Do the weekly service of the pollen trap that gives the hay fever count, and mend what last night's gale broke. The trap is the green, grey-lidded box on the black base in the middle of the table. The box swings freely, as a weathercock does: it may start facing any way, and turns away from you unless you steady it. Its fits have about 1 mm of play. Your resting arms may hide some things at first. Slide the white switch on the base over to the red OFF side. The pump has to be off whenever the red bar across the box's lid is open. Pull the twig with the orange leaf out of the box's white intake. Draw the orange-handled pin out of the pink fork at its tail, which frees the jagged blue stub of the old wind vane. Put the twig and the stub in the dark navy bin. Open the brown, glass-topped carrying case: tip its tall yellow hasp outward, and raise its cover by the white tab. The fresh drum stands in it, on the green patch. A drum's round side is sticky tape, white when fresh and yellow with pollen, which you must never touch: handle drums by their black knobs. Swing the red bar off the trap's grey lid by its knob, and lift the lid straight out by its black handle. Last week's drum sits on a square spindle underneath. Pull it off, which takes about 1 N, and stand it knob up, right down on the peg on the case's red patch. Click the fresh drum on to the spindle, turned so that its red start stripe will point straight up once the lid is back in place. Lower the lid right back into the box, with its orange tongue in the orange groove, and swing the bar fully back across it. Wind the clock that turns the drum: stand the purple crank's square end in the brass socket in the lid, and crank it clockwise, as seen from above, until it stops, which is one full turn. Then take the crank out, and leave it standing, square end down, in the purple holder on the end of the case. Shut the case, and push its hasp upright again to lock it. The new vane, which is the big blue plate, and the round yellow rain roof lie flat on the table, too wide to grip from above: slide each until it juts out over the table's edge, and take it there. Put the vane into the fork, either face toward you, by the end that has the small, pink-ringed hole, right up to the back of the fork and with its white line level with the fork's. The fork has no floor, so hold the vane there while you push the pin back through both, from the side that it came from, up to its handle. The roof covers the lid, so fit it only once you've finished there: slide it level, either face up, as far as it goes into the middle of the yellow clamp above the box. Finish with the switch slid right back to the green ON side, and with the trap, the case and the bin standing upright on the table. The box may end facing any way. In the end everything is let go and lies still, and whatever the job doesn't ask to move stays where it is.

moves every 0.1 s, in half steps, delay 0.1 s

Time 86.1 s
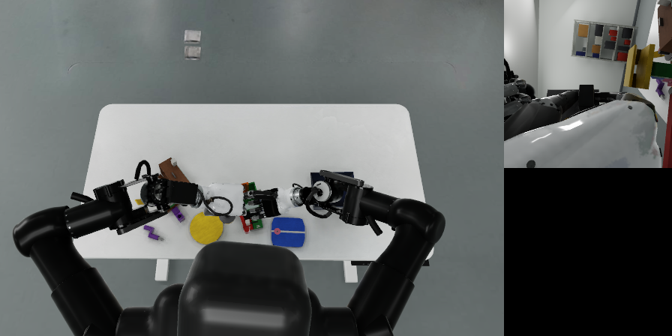C568 R483751328401489512491599511014e582689294 L478740312496599486600505505031e390682286

L498504502
L498506502
L498506502
L500506502
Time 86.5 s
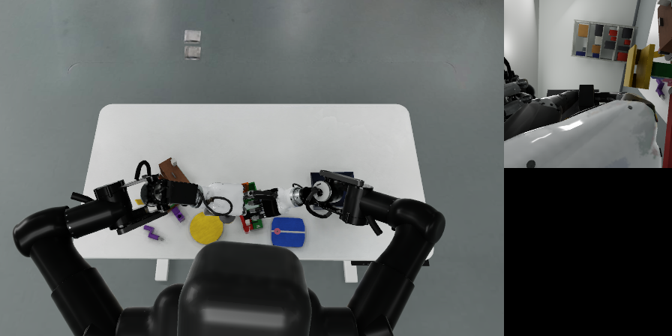C568 R483751328401489512491599511014e582689294 L478741312496599487600505505031e390682286

L500506502
L500508502
L498508502
L498508502
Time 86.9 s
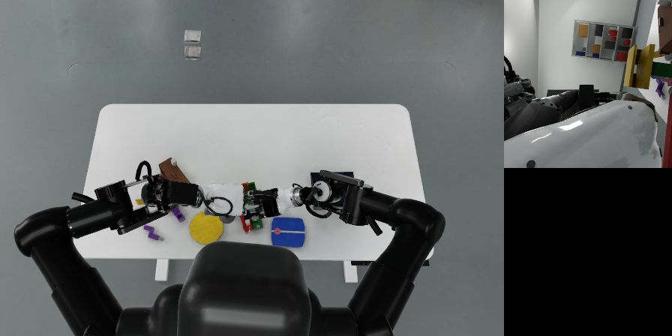C568 R483751328401489512491599511014e582689294 L478742313496599487600505505031e391683286

L498506502
L500506500e502492502
L500504500e502492502
L500496504
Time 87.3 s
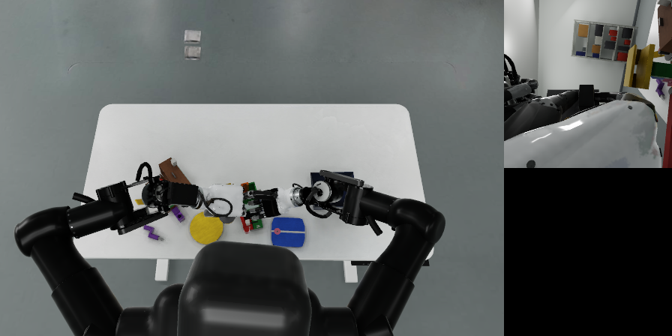C568 R483751328401489512491599511014e582689294 L478743312496599486600505505030e391682287

L500496502500498500473
L500498502500498500473
L500498502500500500491
L500498502500500500491
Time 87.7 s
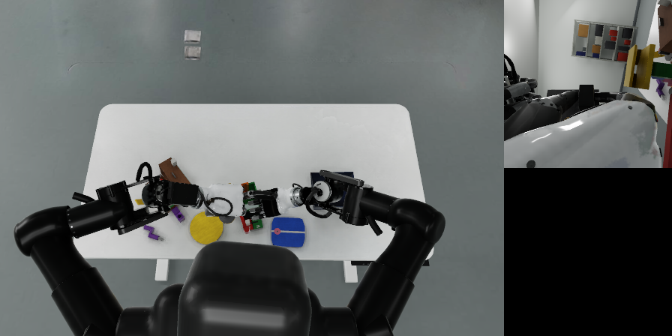C568 R483751328401489512491599511014e582689294 L478743313496599486600505506014e391682287

L500498502500500500491
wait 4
L502490500
L502480500
L500474500
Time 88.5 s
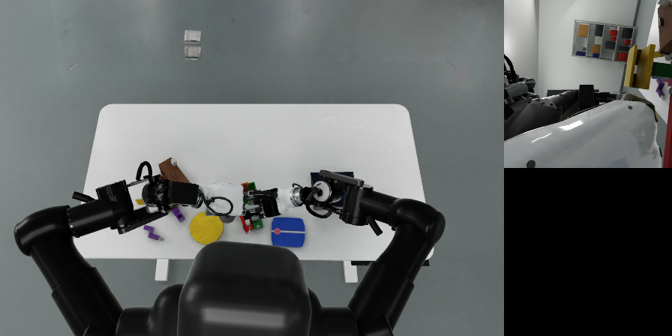C568 R483751328401489512491599511014e582689294 L478742313495599486600506506014e391681287

L498470500500498498491
L496476500
L488486505500490500491
L481490512500484500491
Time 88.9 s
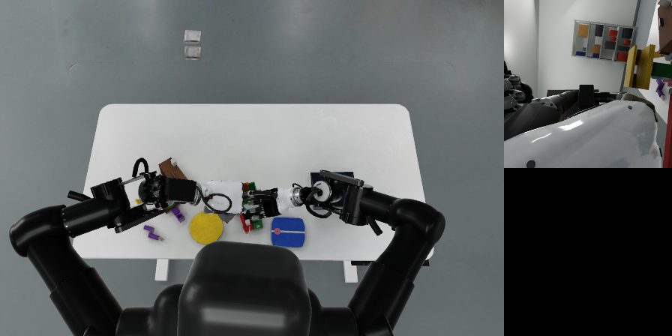C568 R483751328401489512491599511014e582689294 L478737313496599486600505508014e390679286

L475490514500484498491
L481494510500488498491
L481500510500488500491
L479500512500484500491
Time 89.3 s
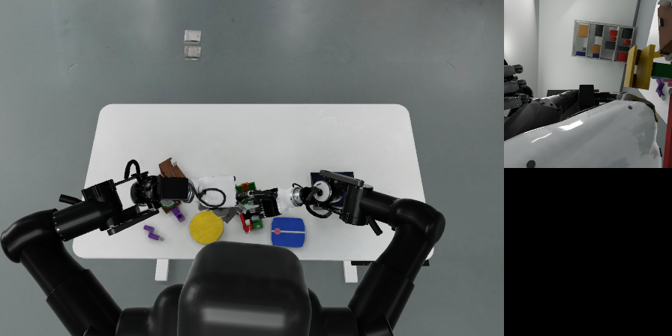C568 R483751328401489512491599511014e582689294 L474735316499599486598504518014e387679283

L475498514500482498491
L473498512498482498491
L479500510498486498491
L481502510500486498491
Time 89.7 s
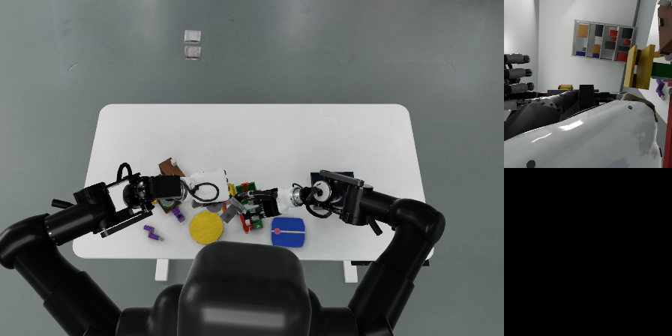C568 R483751328401489512491599511014e582689294 L469735319501599485596503529014e384679280

L477504512500484498491
L473506512498482500491
L473506514498482500491
L481506510500488498491
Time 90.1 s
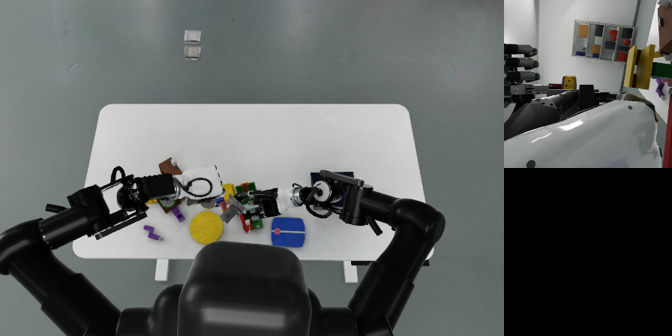C568 R483751328401489512491599511014e582689294 L465735321504599486591503540014e382679278

L481508508500488498491
L479512510498484498491
L477512512498482498491
L477512512498484500491
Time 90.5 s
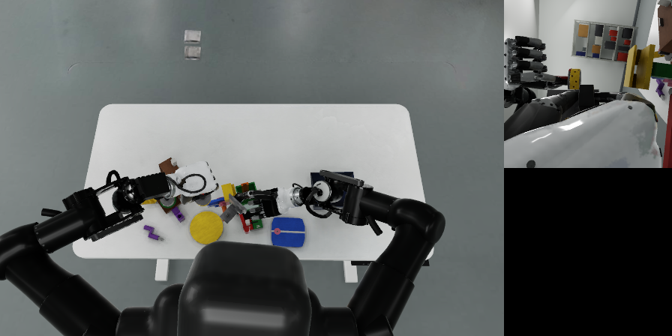C568 R483751328401489512491599511014e582689294 L461737324506599486587502550014e380680275

L479512510498486500491
L479514510500486498491
L479516512500484498491
L479518510498484498491
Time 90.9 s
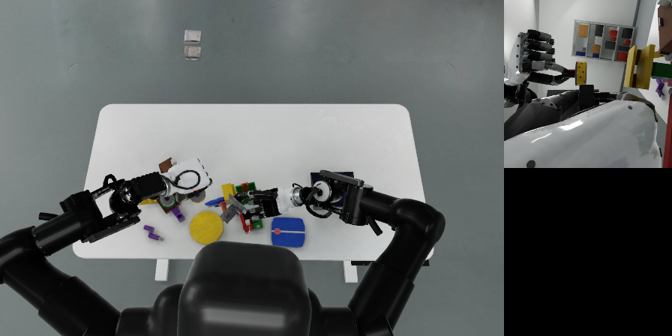C568 R483751328401489512491599511014e582689294 L457739327508599487581501559014e379681274

L479520510498486498491
L477520510498486500491
L484514505498490500491
L484514505498490498491
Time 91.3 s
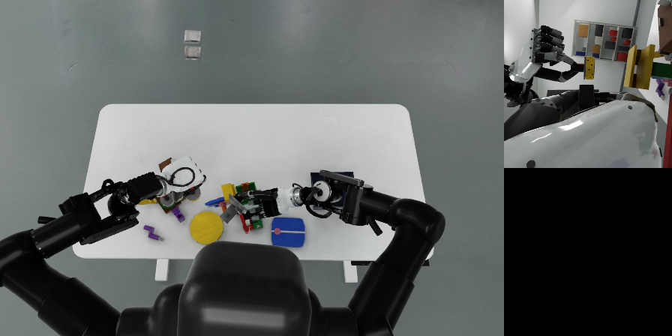C568 R483751328401489512491599511014e582689294 L453742329510599487575501566014e378682273

L481518510500486498491
L477522510498484500491
L479522508498486500491
L479522510498486498491
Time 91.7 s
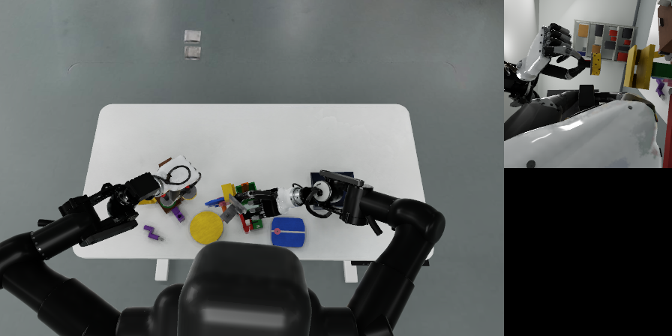C568 R483751328401489512491599511014e582689294 L449745332512599488568500573014e377683272

L485520507498488498491
L483520507498488500491
L483520507498488498491
L481522510498486498491
